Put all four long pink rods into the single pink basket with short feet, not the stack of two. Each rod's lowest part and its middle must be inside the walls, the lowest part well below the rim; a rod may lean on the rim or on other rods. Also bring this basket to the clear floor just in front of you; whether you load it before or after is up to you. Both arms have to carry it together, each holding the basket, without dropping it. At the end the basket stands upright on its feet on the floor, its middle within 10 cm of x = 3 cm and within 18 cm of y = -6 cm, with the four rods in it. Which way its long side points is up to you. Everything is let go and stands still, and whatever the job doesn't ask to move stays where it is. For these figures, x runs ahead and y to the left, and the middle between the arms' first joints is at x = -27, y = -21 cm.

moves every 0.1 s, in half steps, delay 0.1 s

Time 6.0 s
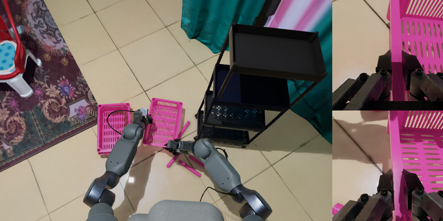C566 R502856353435572524517483597012e595775259 L482856404523572565597484483012e435776270

R464486409 L469490411e429506419
R459494394 L463494395
R456498384 L460500386
R456496386 L460498388
R456494386 L460494388
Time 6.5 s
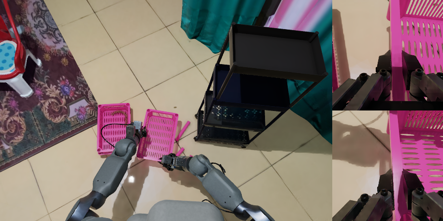C566 R494856330435572524517483597012e599777245 L474855382524572565597483483012e422776252

R456494386 L460496388e432470407
R456494386 L460496388e432460411
R456496384 L462498387
R458500388 L462504389500502500490
R461506392 L465508395
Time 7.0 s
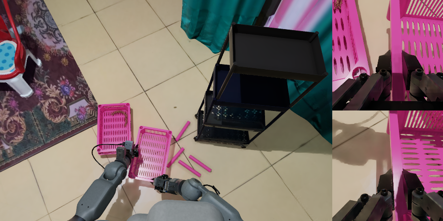C566 R483856300435572525517483597012e600778227 L463855351524572565597483483012e407769229

R469526419e482502442 L472530421
R476546442500502500490e475506456 L480548444
R485548469 L487550471
R494546483 L492550485
R498530496 L496532496
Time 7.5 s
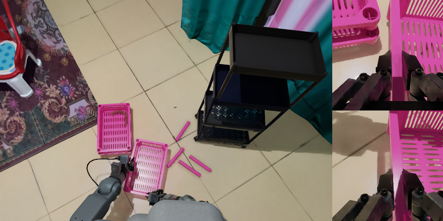C566 R479865287436572525518482597012e597778218 L459865339525572565597483482012e404765220

R498520498 L496520500
R496508500 L496508502
R498504500 L496504500
L496502500
hold
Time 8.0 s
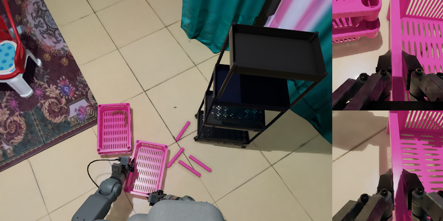C566 R479867287435572525518482597012e596779218 L459867339524572565597483482012e405766221

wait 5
R500500498500500500526 L498500500500500500526
R500500498500500500526 L498500500500500500526
R506486497500500500522 L498496498500500500522
R512472497500500500507 L500490496500500500507
R538448494 L495478494
R558428496 L489470493
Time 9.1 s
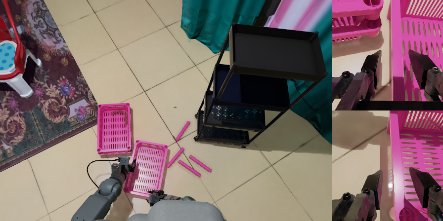C566 R482863286436572525518483597037e600776217 L458866338524572565597483483036e403764220

R577444510 L477456496502502500500
R579464522 L469448495504504502500
R590498537496508502500 L458438498506504503500
R593516547492518503500 L454434499508504501500
R607528559490528499500 L442432506510506503500
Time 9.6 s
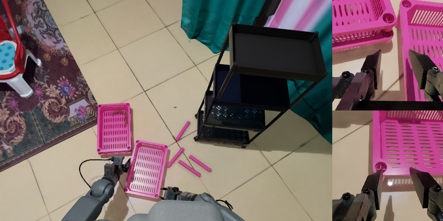C566 R503857292436572527524486596037e612769215 L449853338525570567597485480036e395755217

R618532566486534499500 L437436509511506505500
R629532581486536499500 L439444510508506503500
R638532588486536499500 L447454510506506503500
R636528590488530499500 L457466509506504503500e483472492
R632526593492526499500 L467476508506502501500e491482491
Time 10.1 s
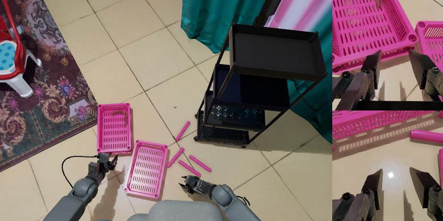C566 R530865309444575534549497587037e615767215 L435842340525566570596490475036e386743216

R600518570496516500500e502504522 L479488506
R567510545498508500500 L485494506
R529504523 L494496503
R507496511
R496494502
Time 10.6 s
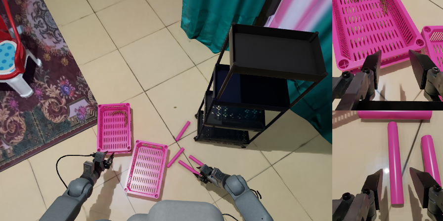C566 R548869322448577537558500582037e616767220 L431840341526565572596491474036e385741215

R496494502
R498496502
R498496502
R498496502
R498496502
R498496502
R498496502
R498496502
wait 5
R489514507500500500509
R479530514500498500509
R470546521498498500506
R470556523
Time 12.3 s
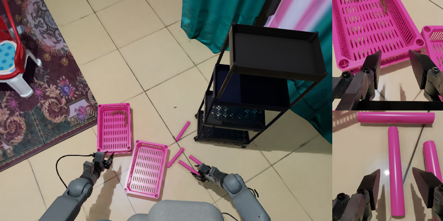C566 R544872325447576537557500582045e613770222 L431839341526565572596491474036e385741215

R476546517
R487534507
R500518504
R502508502
R502504500
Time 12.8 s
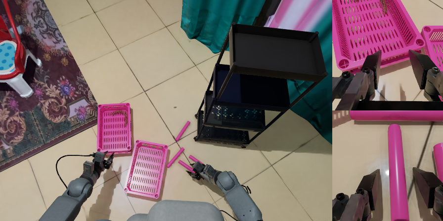C566 R540878327446576537557501582045e607774227 L431839341526565572596491474036e385741215

hold
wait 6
R502500500500500498460
R502500500500500498460
R500498500500500500465
R498498500502500500482
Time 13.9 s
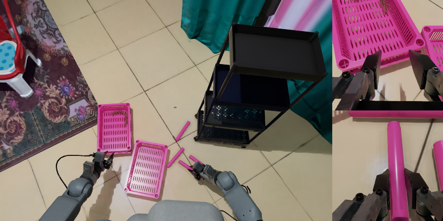C566 R540879327447577536557500582019e607774227 L431839341526565572596491474036e385741215

R496482502500502500482
R492464503500502502482
R466426524498510502490
R442400542494518503490
R391386556493526507490
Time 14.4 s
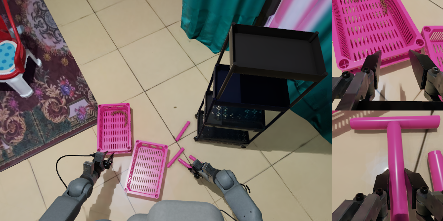C566 R535868331451578538564503577019e606774228 L431839341526565572596491474036e385741215

R371394558490534505490
R357428535491536507490
R361462519491536507490
R375510477484538498490e484500596
R354524447480540498490e405532536
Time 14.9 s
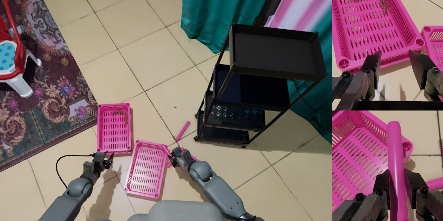C566 R506854340460580546584512552019e594780236 L431839341526565572596491474036e385741215

R358544430482534502490e381540492
R384560430486524505490
R455580454492516499490
R475576470494506499490
R497556488e508496533
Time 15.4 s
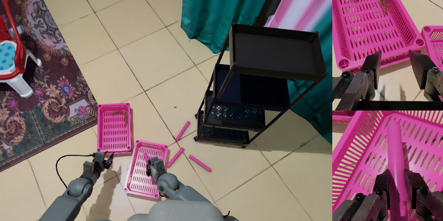C566 R482867328468583545593517533019e576785239 L431839341526565572596491474036e385741215

R499536494e521492544
R506514503
R506508499
R504504498
R504502500
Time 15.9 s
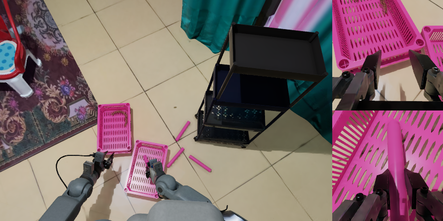C566 R481871327468584545593517533019e577784243 L431839341526565572596491474036e385741215

hold
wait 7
R500500500500500500520
R500500500500500500520
R504486496500500500517
R507472491502498500505e537490522
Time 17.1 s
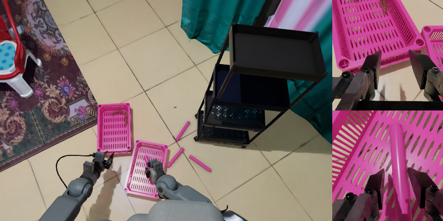C566 R482871327469584545593517533037e581783243 L431839341526565572596491474036e385741215

R526444479502492500500e571480523
R544420475504484498500
R562426475506478495500
R572442476506474495500
R593478490505472493500e619432542
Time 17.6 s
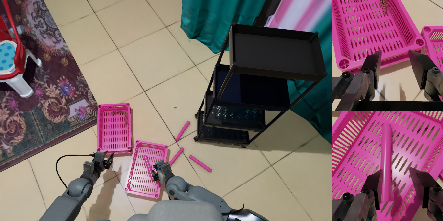C566 R496858321466584541588513546037e599776247 L431839341526565572596491474036e385741215

R599502506505470493500e611422557
R615518520505470491500
R623524525505470491500
R640530536505472489500
R653532544503474490500
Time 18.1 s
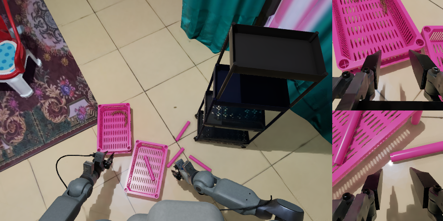C566 R525861324460585535573506569037e623758254 L431839341526565572596491474036e385741215

R654528550503476490500
R652528552503478490500
R611520539503484494500
R577516528502492496500
R531508509
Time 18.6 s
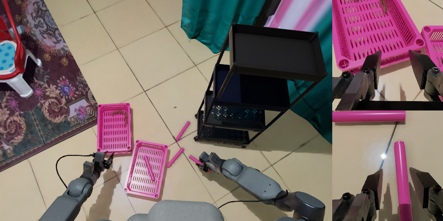C566 R553866334459586530561501580037e632745258 L431839341526565572596491474036e385741215

R515504505
hold
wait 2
R492518505500498498509
R483534510500498500509
R471550515500500500506
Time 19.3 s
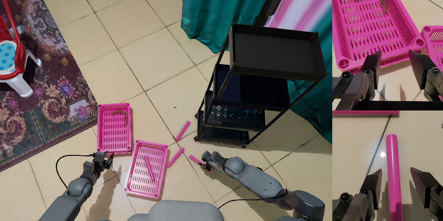C566 R555869336459586530559500581044e630746260 L431839341526565572596491474036e385741215

R474562517
R481550510
R490534505
R500518502
R496508496
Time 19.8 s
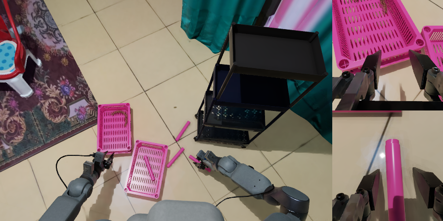C566 R551879339460587530560500580045e624753264 L431839341526565572596491474036e385741215

R498504496
R496502496
R496502496
R496502496
R496502496
R496502496
R496502496
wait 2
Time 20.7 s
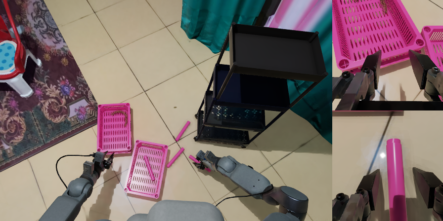C566 R550879339460587530560500580045e623753264 L431839341526565572596491474036e385741215

hold
hold
R500500500500500500460
R500500500500500500460
R500500500500500500466
R500500500500500500482
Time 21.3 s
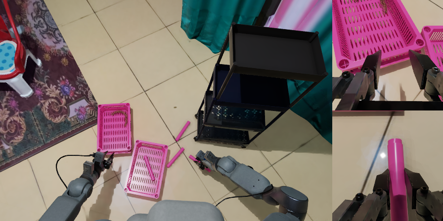C566 R550879339460587530560500580019e624753264 L431839341526565572596491474036e385741215

R498484500500500500482
R496470500500500500482
R469430507500510504490
R441398514499518506490
R393382513495532511490
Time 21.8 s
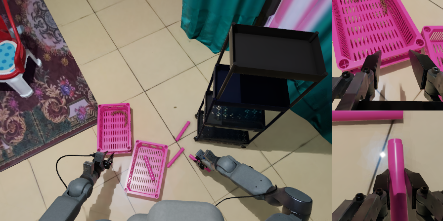C566 R548872339462587531564501577019e624753262 L431839341526565572596491474036e385741215

R367384514493546515490
R344412510494550519490
R346442510494554519490
R356474507492544515490
R358488509493532511490e388558530
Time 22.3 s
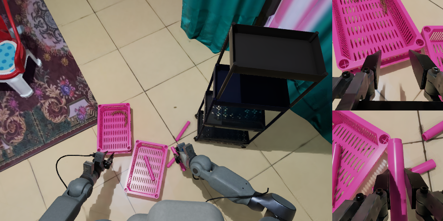C566 R511851342467585541590515540019e609766260 L431839341526565572596491474036e385741215

R377500515496518504490e405530552
R387502516
R423526512
R450550507
R486580501e475494531
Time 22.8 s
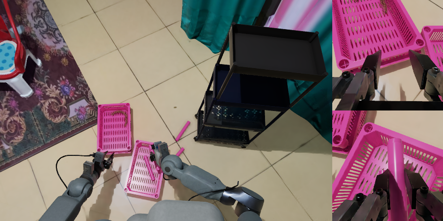C566 R486855345468585542593518533019e588775267 L431839341526565572596491474036e385741215

R494588501e479492530
R506580503
R504566502
R502544502
R502530500
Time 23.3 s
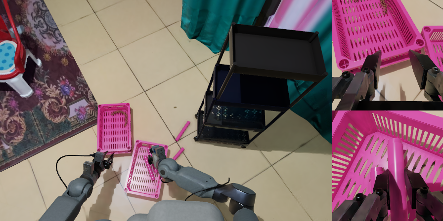C566 R484871344469585542593518533019e582775270 L431839341526565572596491474036e385741215

R502512502
R502504500e501496508
hold
R504500504
R507498507
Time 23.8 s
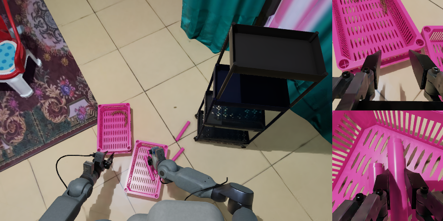C566 R483874343469585542593518533019e581775271 L431839341526565572596491474036e385741215

R507500505
R504500504
R502500504
R502500504
R502500504
hold
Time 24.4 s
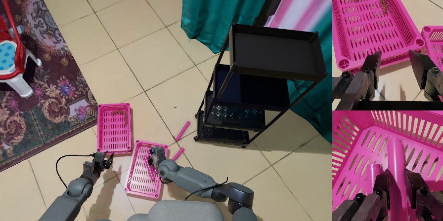C566 R484874344469585542593518533019e581774271 L431839341526565572596491474036e385741215

hold
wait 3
R500498500500500500520
R500498500500500500520
R504486498500502500517
R509472493500502500505
